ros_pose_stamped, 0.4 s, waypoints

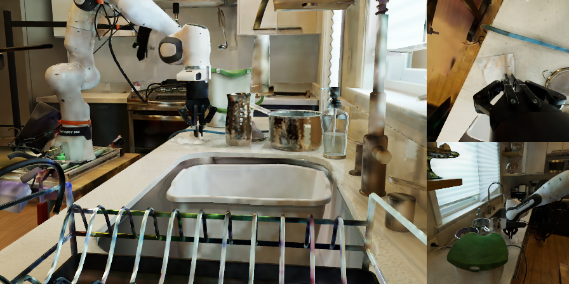R 561 -196 30, 0 0 -100, 83 56 0, 9. Camera 907 -1489 252, -22 96 -19, 98 22 0
pose: {position: {x: 0.5611, y: -0.1958, z: 0.0303}, orientation: {x: 0.469, y: 0.883, z: 0.000, w: 0.002}}
gripper: {position: 0.0089}

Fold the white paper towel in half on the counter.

pose: {position: {x: 0.5670, y: -0.1907, z: 0.0670}, orientation: {x: 0.469, y: 0.883, z: 0.001, w: 0.000}}
gripper: {position: 0.0000}
